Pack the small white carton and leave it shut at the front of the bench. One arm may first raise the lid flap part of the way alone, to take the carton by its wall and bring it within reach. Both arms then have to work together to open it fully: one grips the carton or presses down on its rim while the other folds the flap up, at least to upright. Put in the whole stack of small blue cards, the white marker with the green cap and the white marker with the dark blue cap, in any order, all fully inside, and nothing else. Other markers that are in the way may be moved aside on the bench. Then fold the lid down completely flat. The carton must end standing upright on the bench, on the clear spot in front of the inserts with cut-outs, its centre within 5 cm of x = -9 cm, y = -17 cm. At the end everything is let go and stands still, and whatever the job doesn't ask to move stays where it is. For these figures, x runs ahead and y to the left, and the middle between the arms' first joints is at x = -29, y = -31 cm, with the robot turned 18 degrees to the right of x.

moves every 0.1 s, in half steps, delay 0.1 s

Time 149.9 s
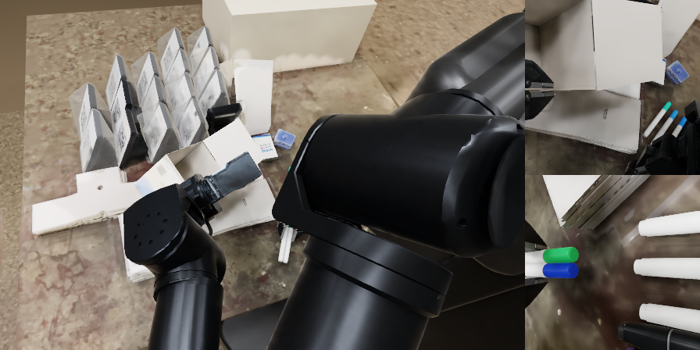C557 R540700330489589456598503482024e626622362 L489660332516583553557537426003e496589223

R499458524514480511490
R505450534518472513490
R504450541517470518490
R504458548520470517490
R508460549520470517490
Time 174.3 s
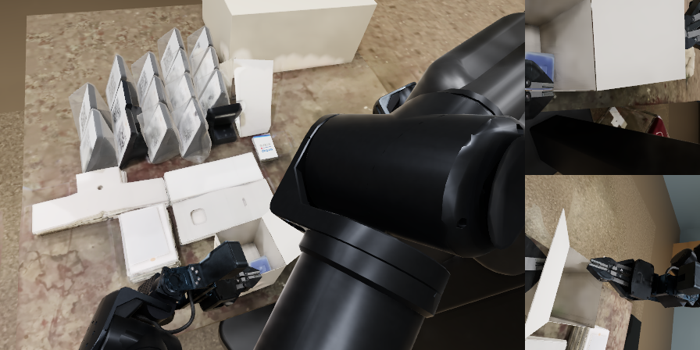C557 R540656323440548436427501569000e650605386 L516674295576558530536500407005e493586223

R454454478 L498500499500500500512
R454466478e464530478
R451478475e456534472
R442482471 L489492494
R442488471 L477484490
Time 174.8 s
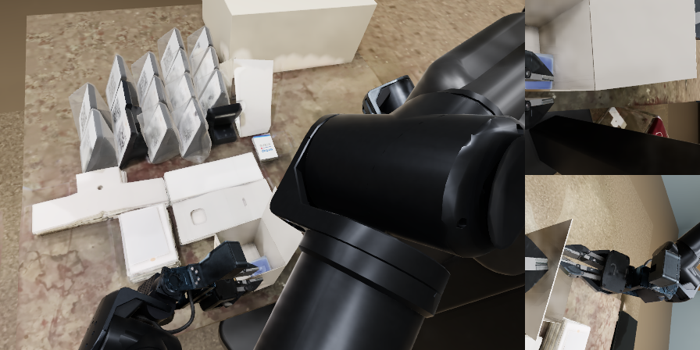C557 R528649317440547436428501569000e640612382 L515673295576557530537501407017e492585223

R449498474 L462472481
R458506479 L452462474
R468512483 L455466473
R471514486 L459466474497502500516
R470520487 L458460473498502499516
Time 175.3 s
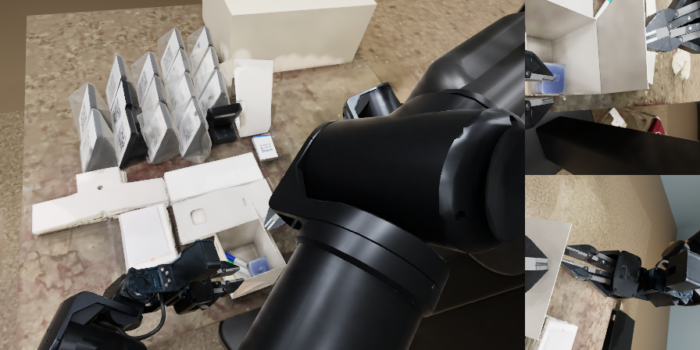C557 R518650312439547436427500569000e629618377 L504664292576557530536501407022e486576222

R474518488 L458462476497500500510
R476522489 L459462474497500500520
R476526489 L459456474498500499518
R477528490 L461462475497500500512
R478536489 L480482483
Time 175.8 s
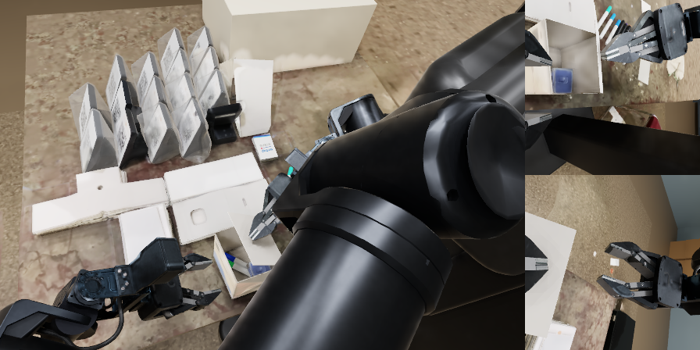C557 R512656309440547436427501569000e623620374 L492653287576557530536501407049e481567222

R477546490 L497498490
R483548492 L505502494
R488544496 L504502495
R494534498 L504502495
R497528500 L504502495
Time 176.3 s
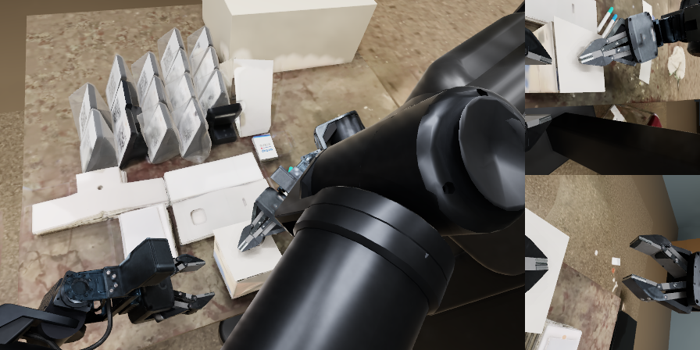C557 R508667307440547436427500569000e619621371 L491652286576558530536501407049e481566221

R499514502 L502502497
R500504500
R504476505502500501514
R507452508502500501510
R506446509500500500507
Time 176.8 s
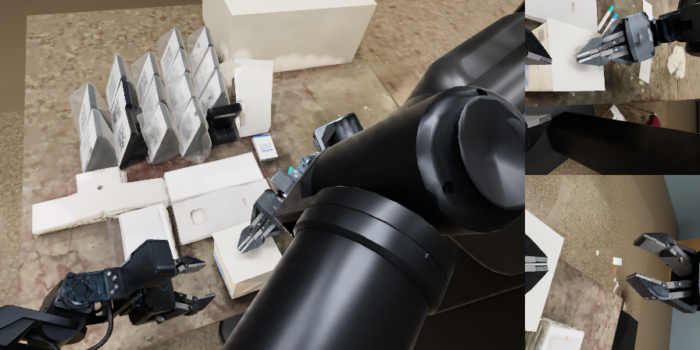C557 R508664307439547436427500569009e620621372 L492652286576558530536500407049e481566221

R504470508
R507478510500500500530
R512480514500500500530
R511478516500500500520
R510484513500500500505
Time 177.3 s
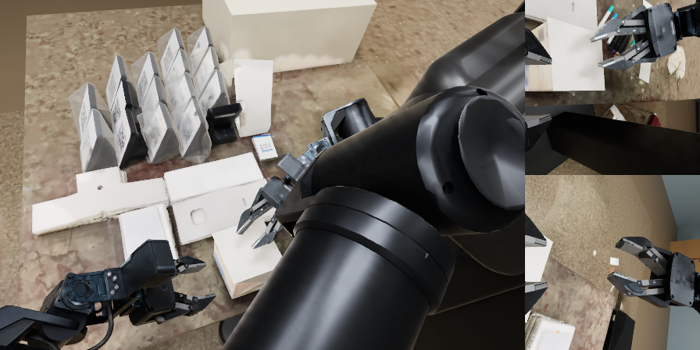C557 R510657309440547436427500568038e622620374 L492652286576558530536500407049e481566221

R507486510
R507490508
R507490508
R507490508
R507490508
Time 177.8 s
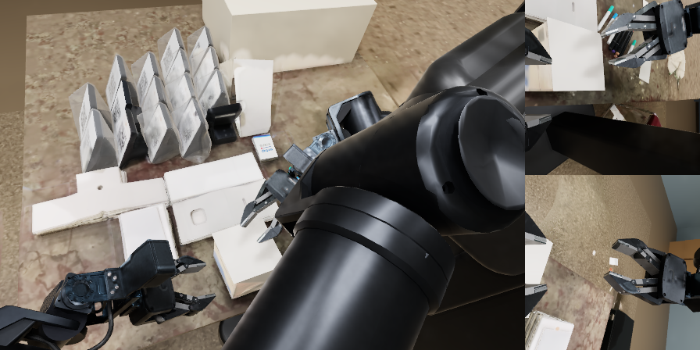C557 R511654311439547436427500568039e624619375 L492652286576558530536500407049e481566221

R505492506
R504496505
hold
hold
hold
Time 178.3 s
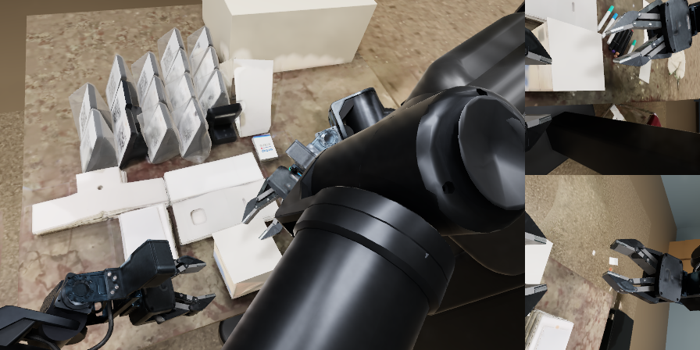C557 R512652311439547436427500568039e624619376 L492652286576558530536500407049e481566221

hold
hold
hold
hold
hold
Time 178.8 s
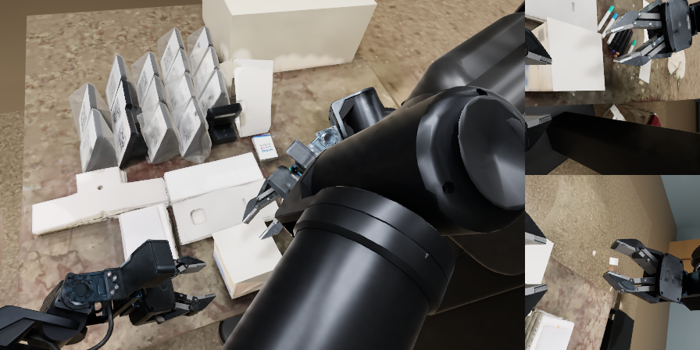C557 R512652312439547436427500568039e624619376 L492652286576558530536500407049e481566221

hold
hold
hold
hold
hold
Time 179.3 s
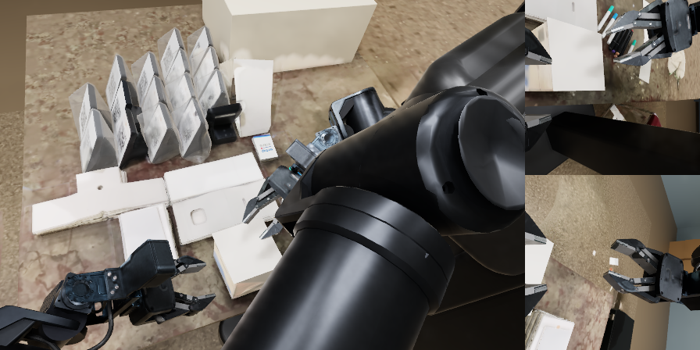C557 R512652312439547436427500568039e624619376 L492652286576558530536500407049e481566221

done
